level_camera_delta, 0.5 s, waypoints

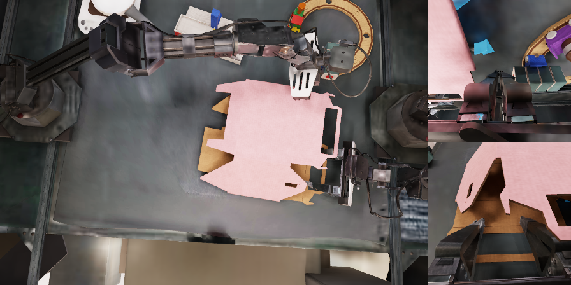R 244 912 113, -90 41 13, 15 2 99, 51. L 259 859 328, 54 84 -8, 16 -1 99, 0. Camera 928, 1 98 20, 100 -1 0

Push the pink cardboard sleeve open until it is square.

R500507502501501498499 L491492460499500503500
